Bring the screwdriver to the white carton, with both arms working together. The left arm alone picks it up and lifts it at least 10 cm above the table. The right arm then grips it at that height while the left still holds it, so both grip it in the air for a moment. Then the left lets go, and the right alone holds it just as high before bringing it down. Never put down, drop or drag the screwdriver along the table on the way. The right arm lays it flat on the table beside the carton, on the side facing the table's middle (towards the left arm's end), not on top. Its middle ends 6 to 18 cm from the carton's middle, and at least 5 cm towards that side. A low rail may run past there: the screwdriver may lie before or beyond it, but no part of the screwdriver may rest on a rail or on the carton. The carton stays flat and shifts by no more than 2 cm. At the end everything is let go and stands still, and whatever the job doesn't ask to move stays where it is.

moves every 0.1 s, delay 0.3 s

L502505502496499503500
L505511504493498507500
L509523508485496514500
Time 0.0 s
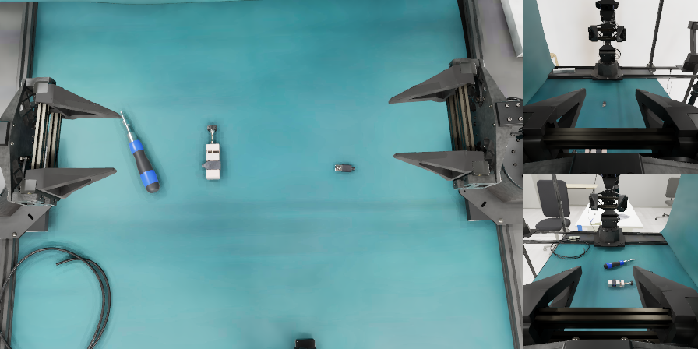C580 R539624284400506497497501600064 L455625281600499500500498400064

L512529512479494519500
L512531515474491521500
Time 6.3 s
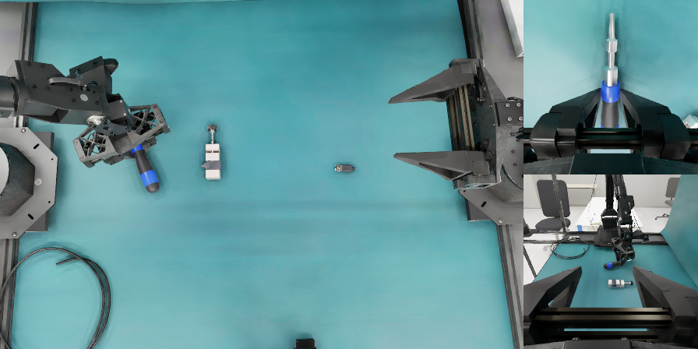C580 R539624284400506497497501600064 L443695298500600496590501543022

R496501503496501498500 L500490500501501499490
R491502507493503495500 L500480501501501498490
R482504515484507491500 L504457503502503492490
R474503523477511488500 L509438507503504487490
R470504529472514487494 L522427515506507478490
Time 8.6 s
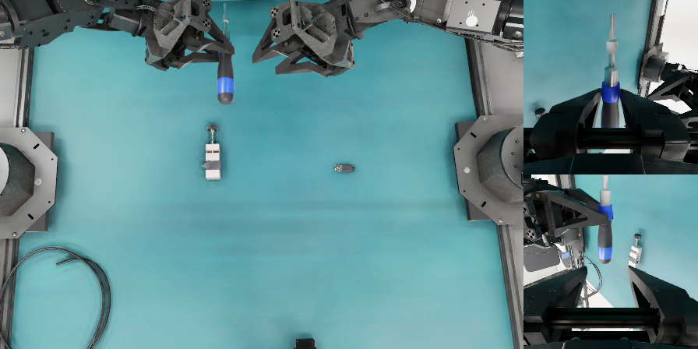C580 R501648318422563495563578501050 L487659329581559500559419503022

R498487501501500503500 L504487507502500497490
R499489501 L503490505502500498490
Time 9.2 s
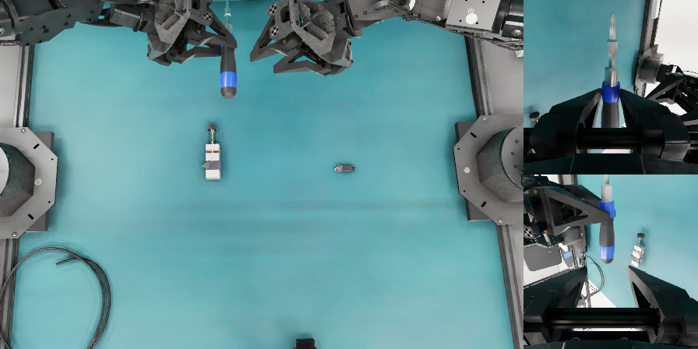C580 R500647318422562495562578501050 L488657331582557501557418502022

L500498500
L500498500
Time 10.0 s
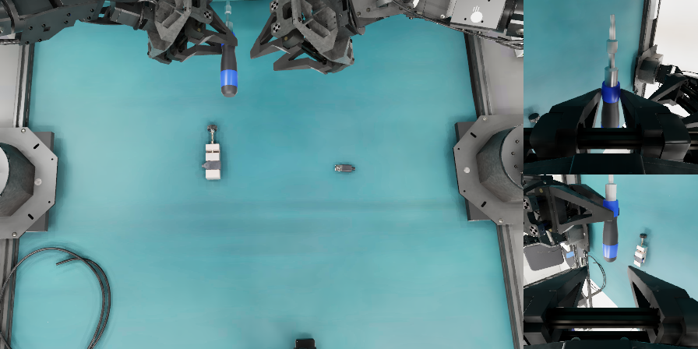C580 R500645318421561495561579501050 L489656331582557501557418502022

R471530493
R471529493
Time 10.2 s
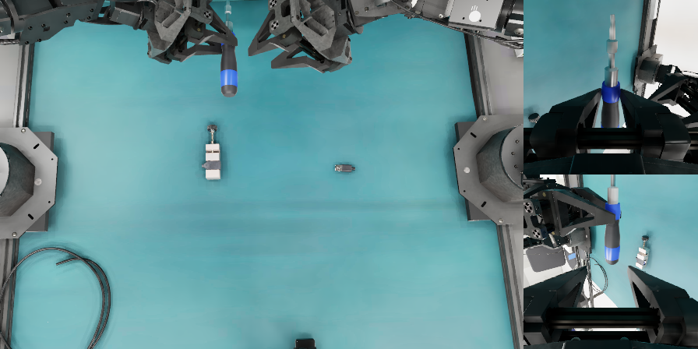C580 R498645319420560496560580501050 L489656331582557501557418502022

R475524495
R479520496
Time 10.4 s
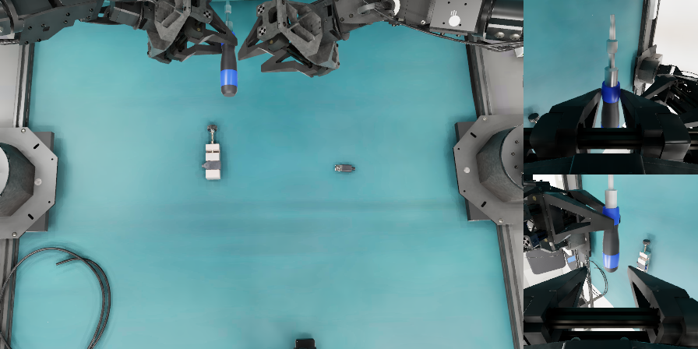C580 R495648319420560497560580500050 L488656331582557501557418502022

R485516496
R490513496
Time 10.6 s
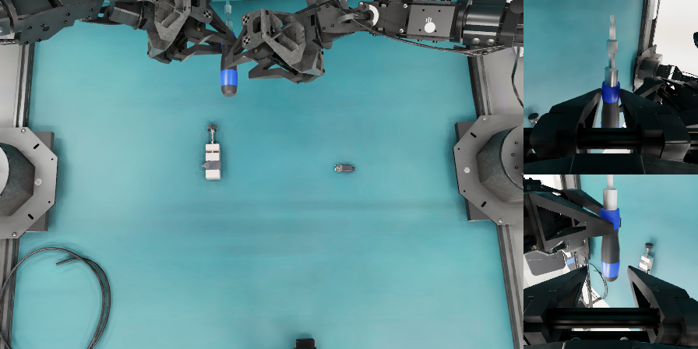C580 R489653318420560497560580500050 L488656331582557501556418502022

R494509495
R497508495
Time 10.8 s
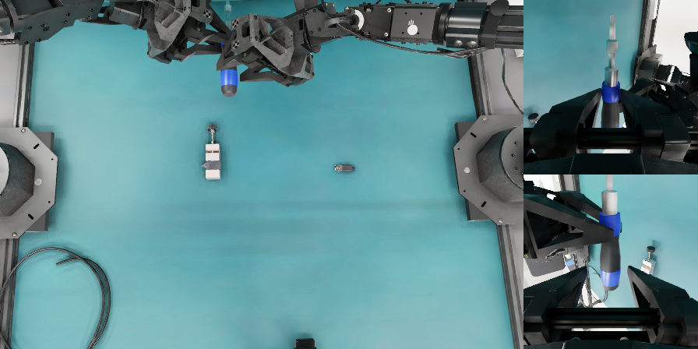C580 R487655319420560497560580500050 L488656331582557501556418502022

R499506497500499499460
R501504499500499499460
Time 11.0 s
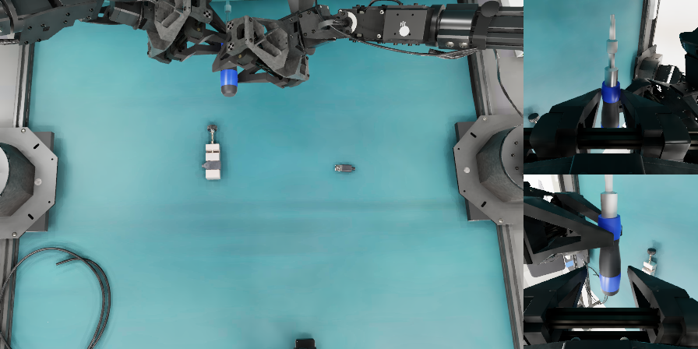C580 R485657319420560497560580500050 L488656331582557501556418502022

R501505499500499498462
R500504499500499499475
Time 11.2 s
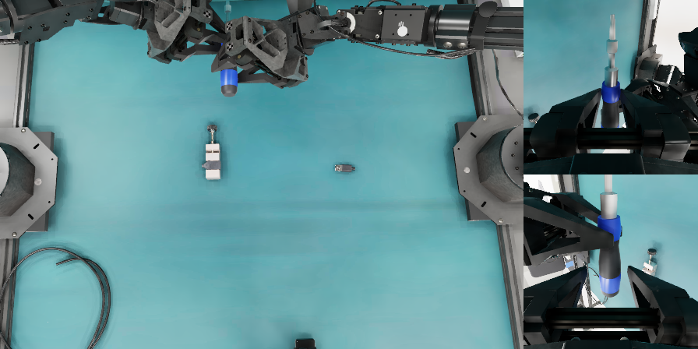C580 R485657319420560497560580500044 L488656331582557501556418502022

R500504498500499499475
R500504499500499499475
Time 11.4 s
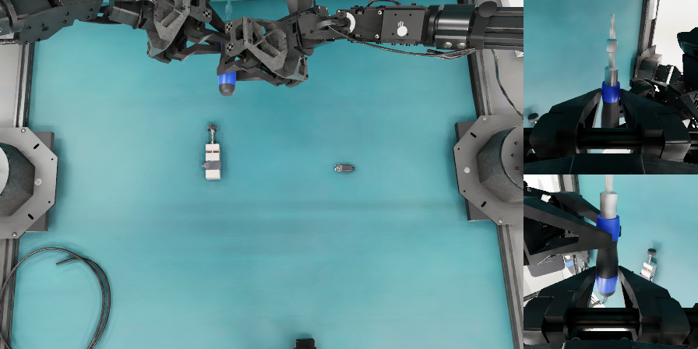C580 R485657319420560497560580500025 L488656331583556501556417502022

R500504499
R500504498
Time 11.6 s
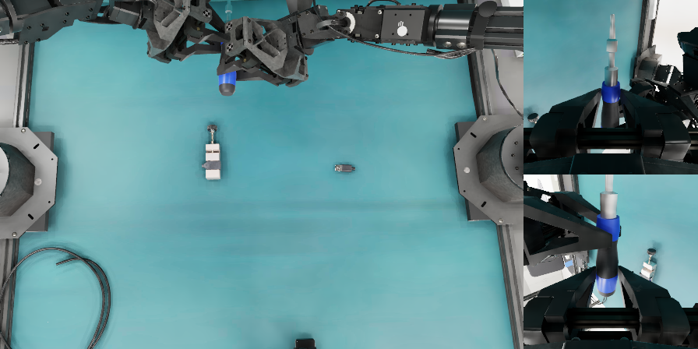C580 R485657319420560497560580500025 L488655331583556501556417502022

R500504498
R500504499
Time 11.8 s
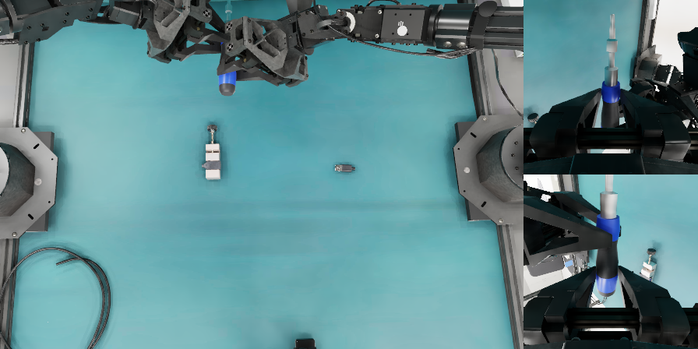C580 R485657319420560497560580500025 L488655331583556501556417502022

R500503499
R501503499
R500503500
R500503500
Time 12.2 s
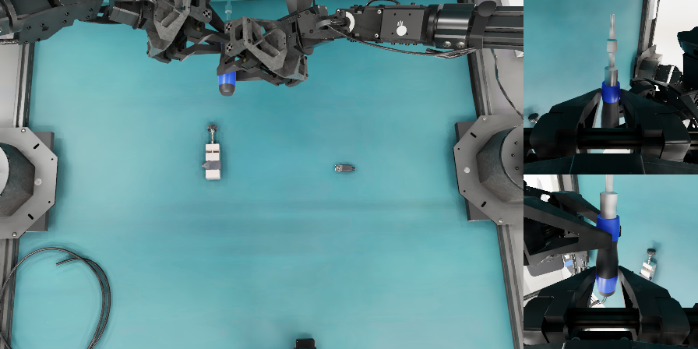C580 R485657319420560497560580500025 L488656331583556501556417501022

R500502500
R501502499
hold
R501502499
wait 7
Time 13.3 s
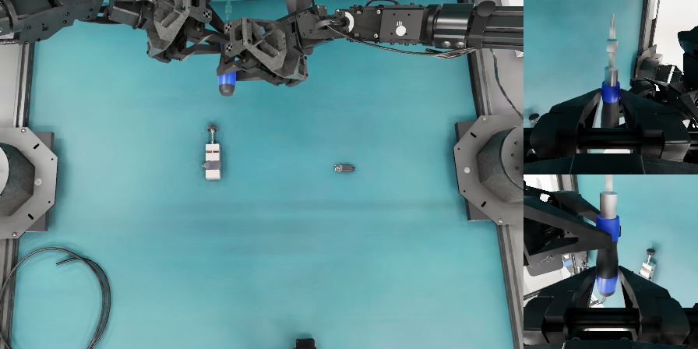C580 R485657319420561497561580501025 L488656331582557501557418501022

L500499500500500500540
L500500500500500500540
L499500500500500500536
R499496500 L499500500501500500516
R499496500 L495498499
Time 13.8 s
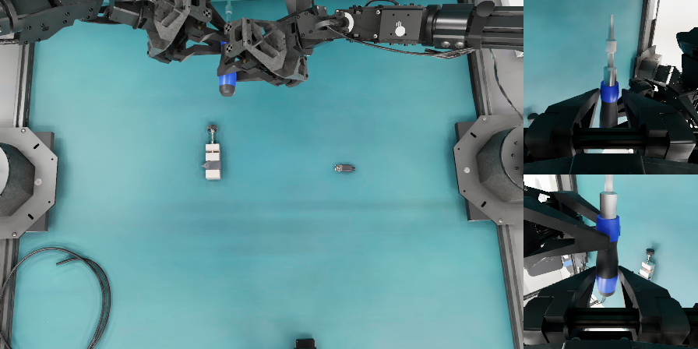C580 R485658319421561497561579501025 L488656331583556501556417502028

R500496501 L490495499
R500496501 L477486499
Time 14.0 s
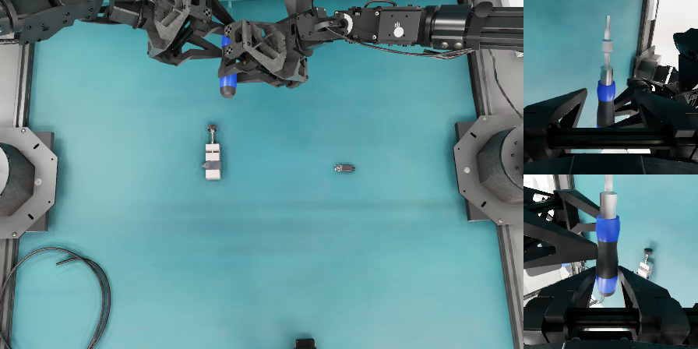C580 R485659318421561496562579500025 L489655331583556502556417503062

R500497501 L467480499
R510497503500501500490 L458475499
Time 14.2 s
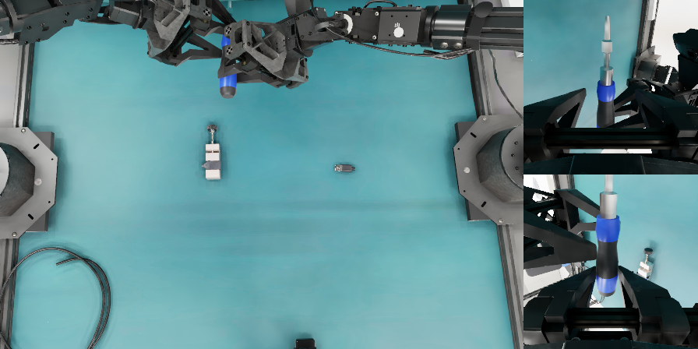C580 R485659318421561496562579500025 L488655331583556502556417503063

R520497505500501498490 L455474499
R543496511500501495490 L460478499
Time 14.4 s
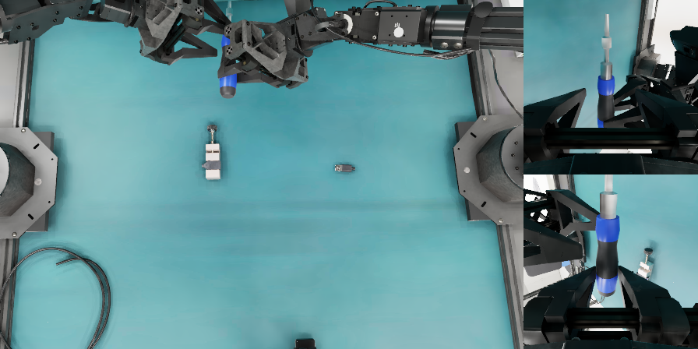C580 R485659318421561496561579500025 L485652331583556501556417502063

R562498517500502492490 L466483498
R575500522499503489490 L476490497
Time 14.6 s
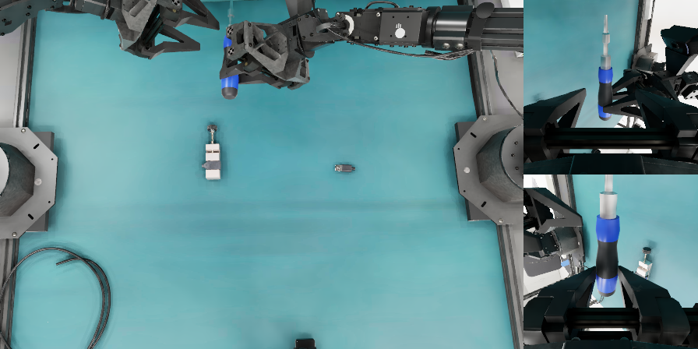C580 R486659318422562496562578500025 L478647331583555502555417502063

R579503521499503487490 L483494497
R581507518498502485490 L491499498
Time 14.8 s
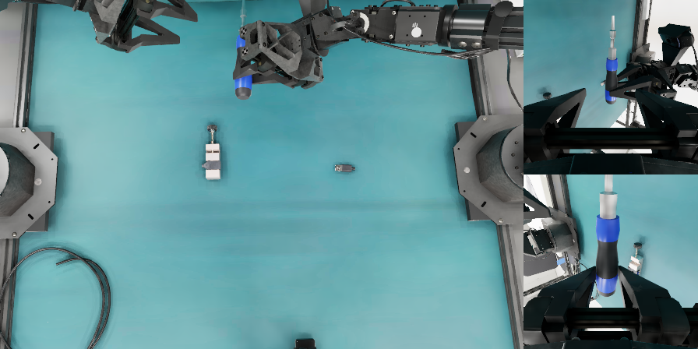C580 R494659319424565496565576500025 L471643331583555502555417502063

R581509517498502483490 L495502499
R582512518497503481490 L497503499
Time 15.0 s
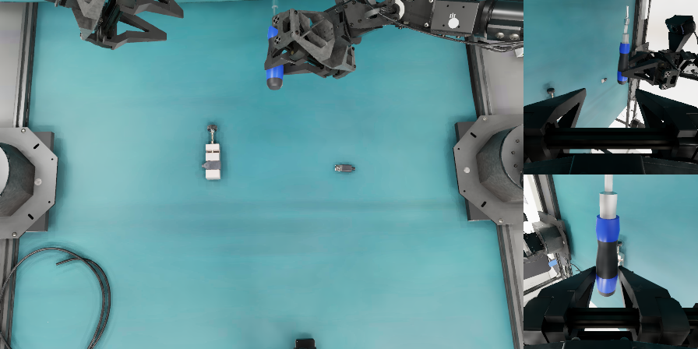C580 R507659323428570497570572499025 L467640331583555502555417502063

R581515517497503480490 L498504500
R581518517497504479490 L498504500
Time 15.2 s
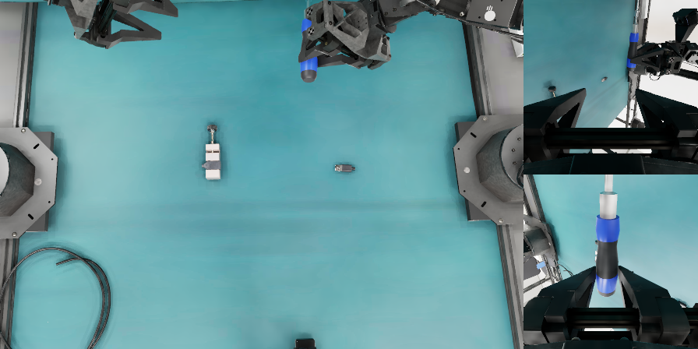C580 R521660326435576497576565498025 L466640331583555502555417502063

R581521516496504478490 L498504500
R580525516496504477490 L499503500
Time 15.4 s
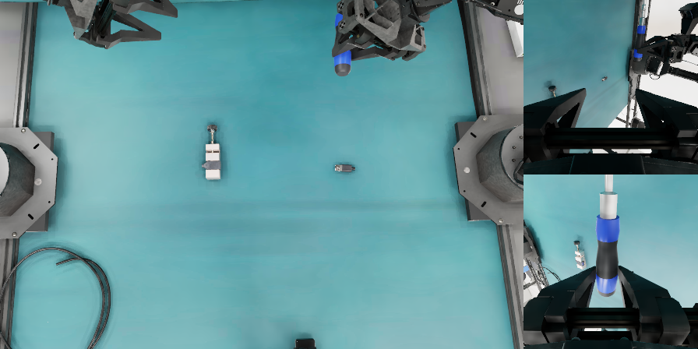C580 R535661329444582497583556497025 L466640331583555502555417501063

R580529515496504477490
R575534514496503477490
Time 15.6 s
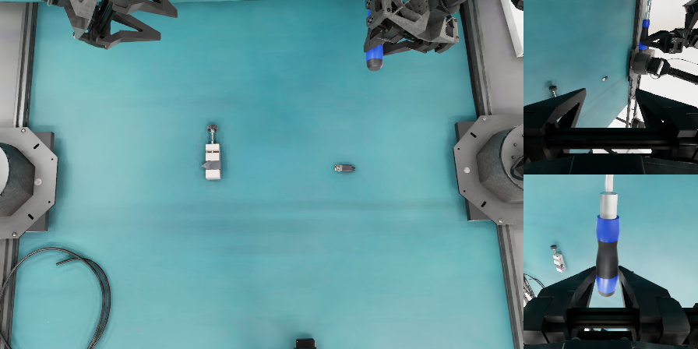C580 R549664332454589497589546494025 L466640331583555502555417502063

R572539513496503477490
R560542509495503480490
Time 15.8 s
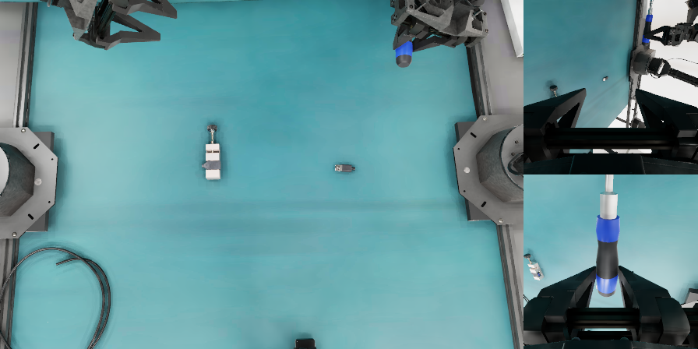C580 R563668335466594497594534492025 L466640331583556502556417502063

R548542507495503483490
R532535503496502488490
